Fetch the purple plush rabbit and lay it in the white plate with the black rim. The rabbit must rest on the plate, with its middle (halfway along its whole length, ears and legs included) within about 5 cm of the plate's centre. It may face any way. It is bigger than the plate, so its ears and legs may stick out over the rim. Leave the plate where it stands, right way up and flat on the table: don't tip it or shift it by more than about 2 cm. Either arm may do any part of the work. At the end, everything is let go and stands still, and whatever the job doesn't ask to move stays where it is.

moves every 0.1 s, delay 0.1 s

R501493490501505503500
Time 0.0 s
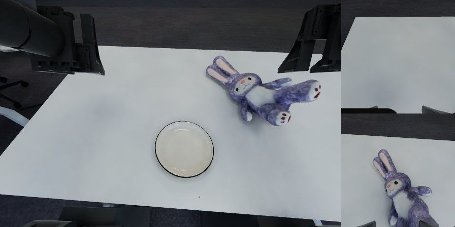C554 R578549318502567574600498500073 L450552319501566575600501498073

R501487480502510507500
R507489470503515511500
R513496463502519513500
R520512461500521515500
R522527462496521516500
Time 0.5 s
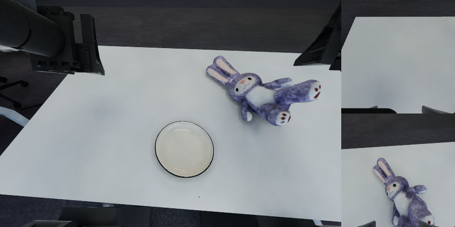C554 R580541311505559580599508487073 L450552319501566575600501498073

R514529473494515513500
R509528480495513513500
R506527484497511513500
R508527484498512513500
R505524491499510510500
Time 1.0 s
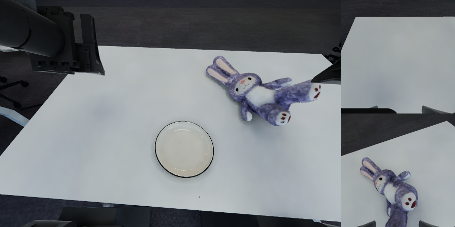C554 R588549300515562577592520466073 L450552319501566575600501498073

R501519499500507508500
R499517504500505507500
R500516504500505506500
R501516504500504506500
R502517503500505505500
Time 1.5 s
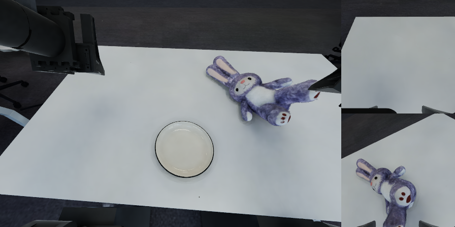C554 R589554300516562577587527459073 L450552319501566575600501498073

R502518503499505505500
R501515502499504504500
R501511501499503503500
R501510500499502502500
R501510499498502502500
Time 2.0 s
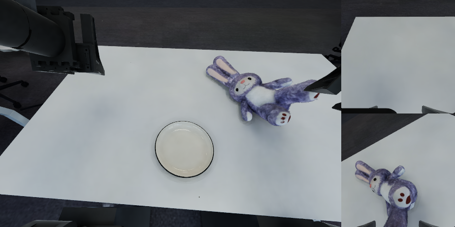C554 R589556301517561577585531457073 L450552319501566575600501498073

R501511499498501502500
R501511498497501502500
R501510498497501502500
R500506499
R499504499
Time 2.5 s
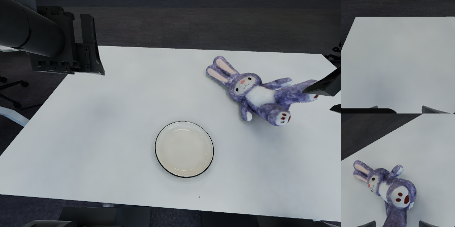C554 R590558301517562576584531456073 L450552319501566575600501498073

R499502499
R499502499
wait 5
R502509509
R505518518
R507525528
R508521533503499499500
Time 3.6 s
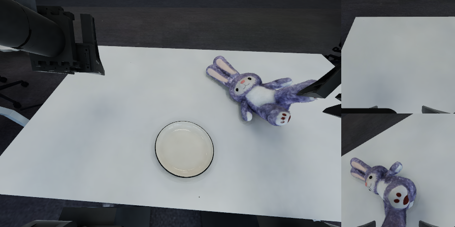C554 R590563303516566573583531454073 L450552319501566575600501498073

R508511534506499498500
R507498527508499497500
R506495525508499497500
R506496522507499497500
R505501521505499498500
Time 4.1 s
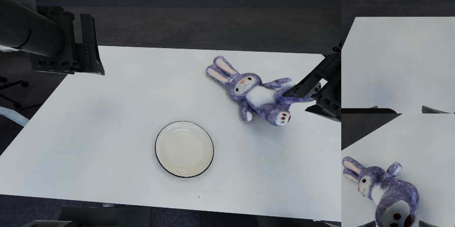C554 R592571311515567573583531454073 L450552319501566575600501498073

R504502518504499498500
R504501515504499498500
R503497512505499498500
R503497512504500498500
R503498512504500498500
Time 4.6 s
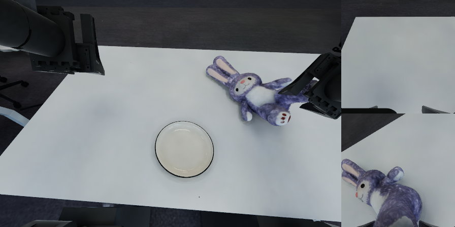C554 R593573315515566574584531455073 L450552319501566575600501498073

R503500513503500498500
R503500512503500498500
R503498510503500498495
R502496508503500498495
R502495506503500498500
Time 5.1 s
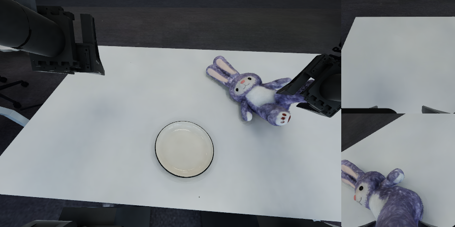C554 R593575317515566574584531455067 L450552319501566575600501498073

R502495506503500498500
R501495505503500498500
R501495505503500498500
R501496504
R501497503501500499460
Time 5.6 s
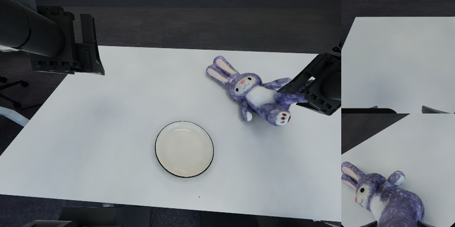C554 R594574318516564575584532456066 L450552319501566575600501498073

R501499501501500499460
R500500501500500500460
R500500500500499500460
R500499500500500500460
R500499500500500500460
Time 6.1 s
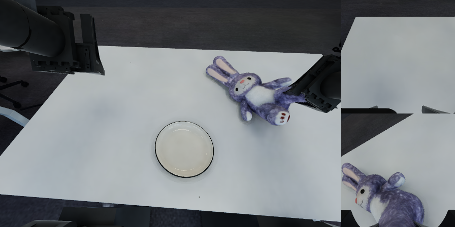C554 R594574319516563576584532456044 L450552319501566575600501498073

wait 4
R496484497500498500490
R492469493500496500490
R482452484500491500490
R472437477502487500490
R464440474504483500490
R459453471504481501490
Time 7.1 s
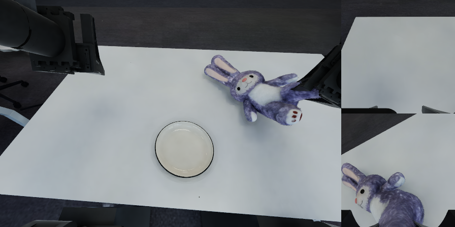C554 R591563314513565575587530460044 L450552319501566575600501498073

R458471468501481502490
R468485474498485502490
R468488475499485502490
R467486475502484502490
R461483471504481502490
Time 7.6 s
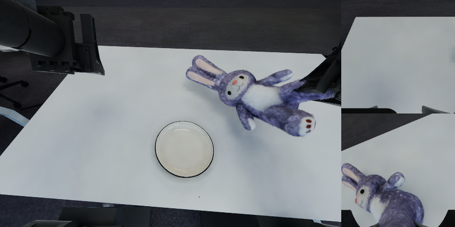C554 R579556304498566575593530476044 L450552319501566575600501498073

R469485478504485502490
R469492476502485502490
R468498474500484502490
R462500469500482502490
R470498475501486502490
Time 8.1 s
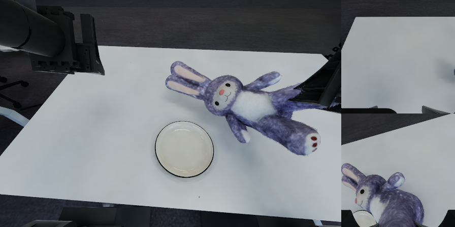C554 R567553296484564575595530495044 L450552319501566575600501498073

R470498475501486502490
R471499476501487502490
R470499475501486502490
R475499476501489502490
R486498486500495502490
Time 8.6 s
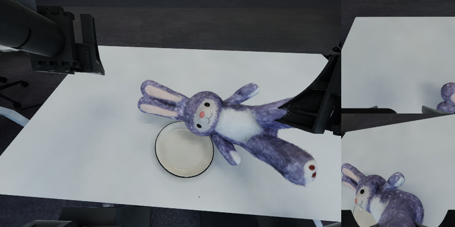C554 R555553286468564570594530516044 L450552319501566575600501498073

R489498489500497502490
R490498491500497502490
R488498490501497503490
R489497490501497503490
R491497492501498503490
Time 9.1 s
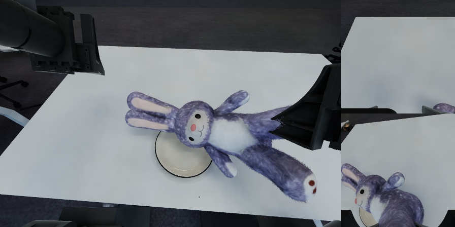C554 R550554282463564567593530523044 L450552319501566575600501498073

R492496493501498503490
R492496494501499503490
R492497493501498503490
R493496494
R496497497
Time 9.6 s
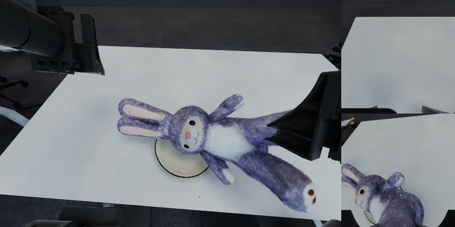C554 R547554280460564565591530527044 L450552319501566575600501498073

R498496498
R498496499
R498496499
R498496499
R498496499
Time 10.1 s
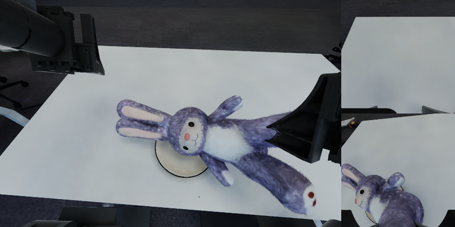C554 R547554279459564565591530527044 L450552319501566575600501498073

R498497500
R498498501
R499499501
hold
hold
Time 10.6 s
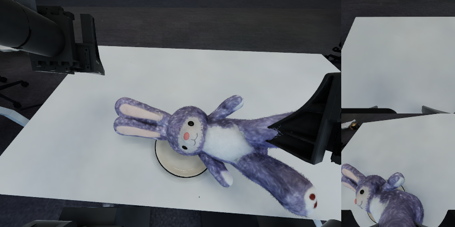C554 R546553279459563566591532527044 L450552319501566575600501498073

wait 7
R494505503498500497490
R489511504496501495490
R490511504496502495490
R495513506496504496490
R500511507498505497490
R500510505499504497490
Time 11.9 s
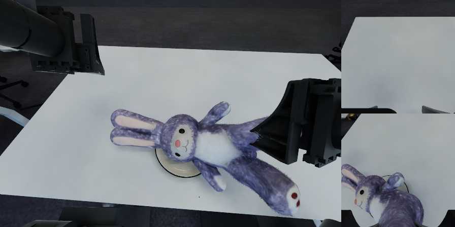C554 R542558279460569561592529528044 L450552319501566575600501498073

R498508504500503498490
R498506503
R500506503
R501506503
R501508502
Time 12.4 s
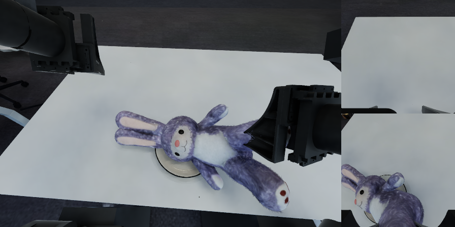C554 R541561280463570561593527526044 L450552319501566575600501498073

R501507501
R501503501
hold
R500497501
R501498501
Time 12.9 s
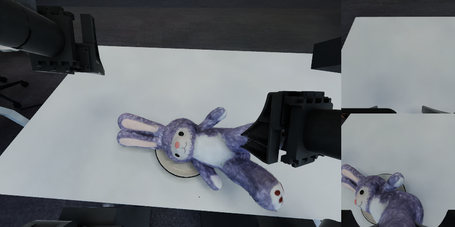C554 R541563280463570561593527525044 L450552319501566575600501498073

R501498501
hold
hold
R501500500500501499531
R501500500500501500531
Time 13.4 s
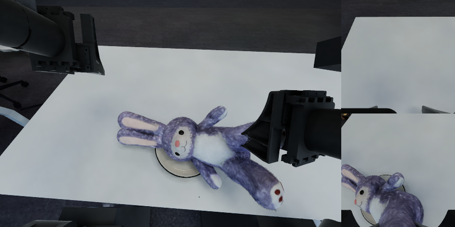C554 R542563280464570562593527525044 L450552319501566575600501498073

R500499500499500500530
R501501499499500499510
R502504497497499498500
R503504496498499498500
R503503496498499498500
R507493490498499498500
R512484483498500498500
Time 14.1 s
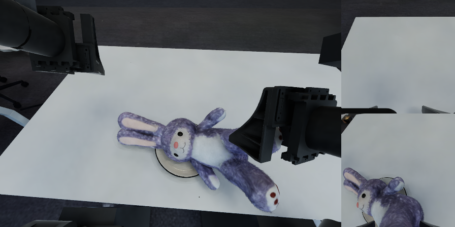C554 R541562281463568563593528524075 L450552319501566575600501498073

R517468475
R521460468
R524460465498500498500
R525467464495500496500
R520486472494500495500
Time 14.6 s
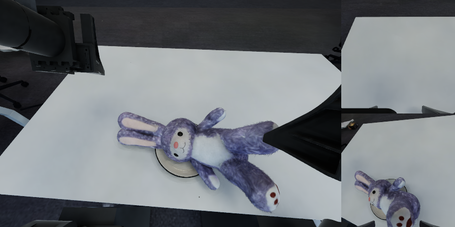C554 R546544273461564566592530526075 L450552319501566575600501498073

R513502481493499495500
R508514488493499495500
R505512492494499496500
R504509495496499497500
R503507497497499497500
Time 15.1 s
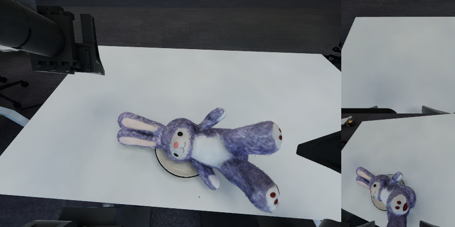C554 R550541268462567564593528525075 L450552319501566575600501498073

R502506498498500498500
R500505499
R500504500
R500503500
hold
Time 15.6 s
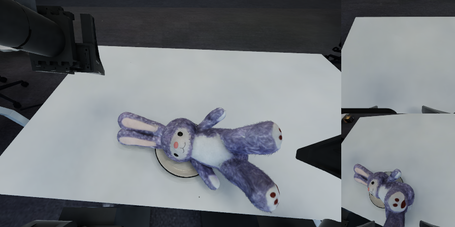C554 R551543267464569563593527524075 L450552319501566575600501498073

hold
hold
hold
hold
hold
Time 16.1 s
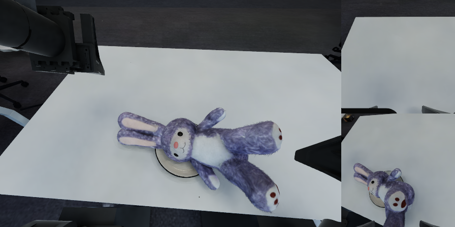C554 R550543267463569562593527525075 L450552319501566575600501498073

hold
hold
hold
hold
hold
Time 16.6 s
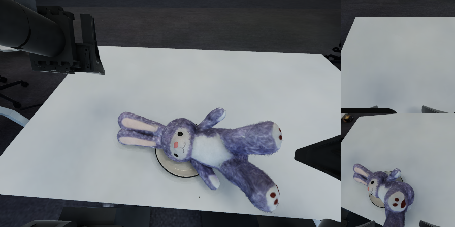C554 R550543267464569563593527524075 L450552319501566575600501498073

hold
hold
hold
hold
hold
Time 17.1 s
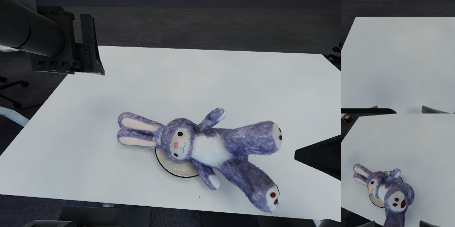C554 R550543267464569563593527524075 L450552319501566575600501498073

done
